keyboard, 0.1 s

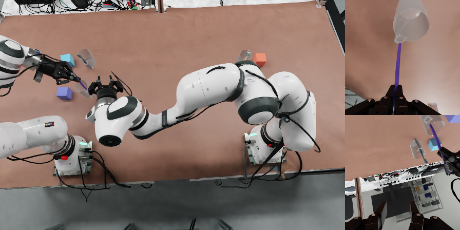R -299 752 425, -30 42 86, -95 -25 -21, 42. L -491 878 495, 67 74 -7, 9 1 100, 6. Camera 1103, 0 95 32, 100 0 0

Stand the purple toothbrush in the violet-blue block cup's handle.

L> f4 x6
